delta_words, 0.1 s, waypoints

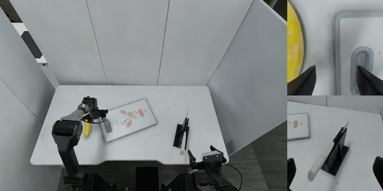R 279 785 237, -13 48 87, 98 -6 18, 100. L -278 985 490, -1 100 3, 93 0 36, 53. Camera 1050, 1 82 57, 100 -2 0

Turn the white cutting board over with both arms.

R right 0 L right 12 down 4 near 5 tipnear 1 open 1
